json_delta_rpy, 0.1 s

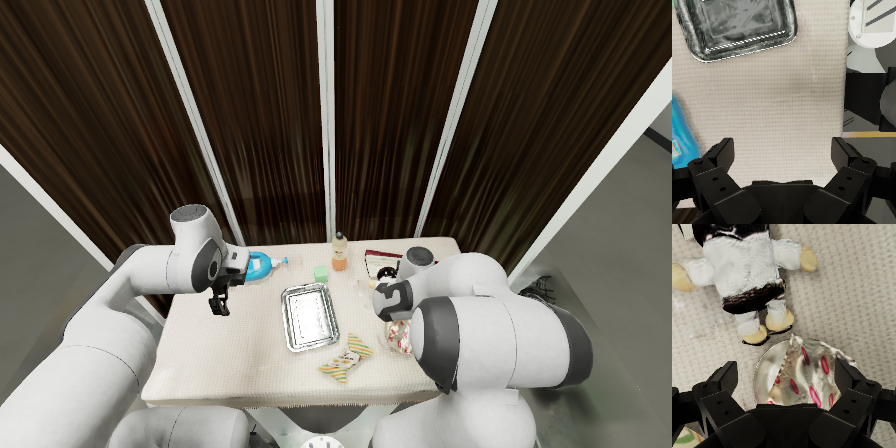R 422 -281 108, 14 -4 -99, -23 -97 1, 85. L 330 247 300, -1 -1 -100, -100 -1 1, 85. Camera -116 -49 1058, 70 0 -72, 0 -100 0

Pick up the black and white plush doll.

{"right": {"position": {"x": 3.2, "y": 1.6, "z": 0.1}, "rotation": {"roll": -0.1, "pitch": -1.2, "yaw": 2.9}}}
